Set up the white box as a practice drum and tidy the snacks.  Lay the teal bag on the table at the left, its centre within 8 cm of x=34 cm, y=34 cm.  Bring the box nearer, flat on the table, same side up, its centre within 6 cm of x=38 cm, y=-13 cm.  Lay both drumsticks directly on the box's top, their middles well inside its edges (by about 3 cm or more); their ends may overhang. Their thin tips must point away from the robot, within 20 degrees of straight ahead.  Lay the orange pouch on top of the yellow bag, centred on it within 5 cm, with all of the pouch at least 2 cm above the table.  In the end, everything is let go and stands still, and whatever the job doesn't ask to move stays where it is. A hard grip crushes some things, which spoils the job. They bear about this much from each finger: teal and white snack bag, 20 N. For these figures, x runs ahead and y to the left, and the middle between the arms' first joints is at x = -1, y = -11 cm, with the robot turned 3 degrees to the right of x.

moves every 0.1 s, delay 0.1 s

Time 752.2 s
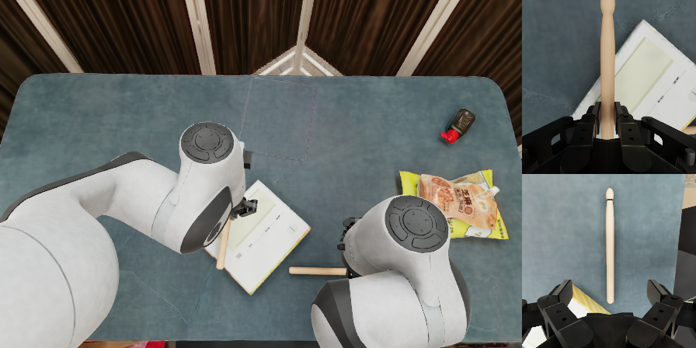C568 R544681276500600500498500400085e563550182 L488689300500600499600500492015e441552224

L507526484501491500490
L499527496500495500490
L497527501
L499524504
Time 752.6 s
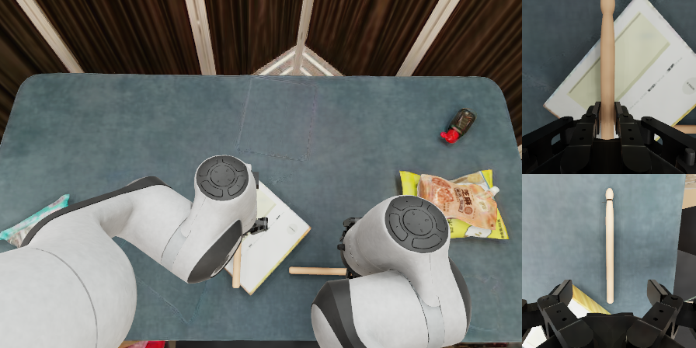C568 R544681276500600500498500400085e563550182 L489695295501600500600499498015e443552224

L500521505
L500516505
L501513505
L501508505
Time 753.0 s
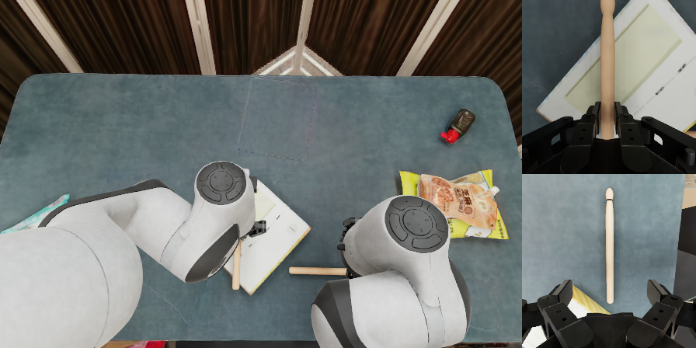C568 R544681276500600500498500400085e563550182 L489700294501600500600499499015e443554229

L501505505
L502503505
L502503506
L502503506
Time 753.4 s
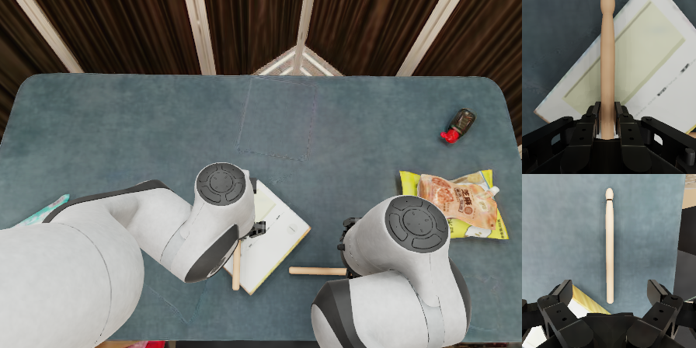C568 R544681276500600500498500400085e563550182 L489701294501600500600499499015e443554230

L502503505
L503502504
L503502503
L502501502
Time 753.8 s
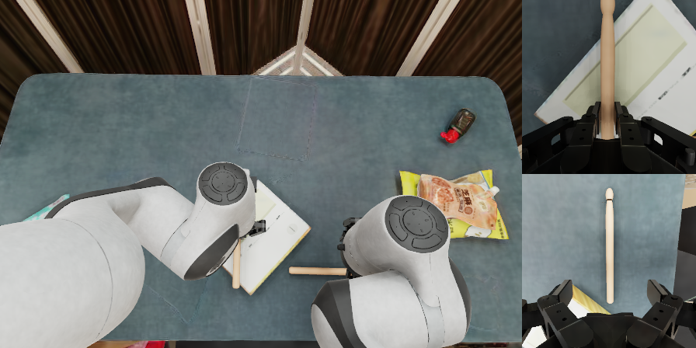C568 R544681276500600500498500400085e563550182 L489701296500600500600500500015e443555231

hold
hold
hold
L499499499
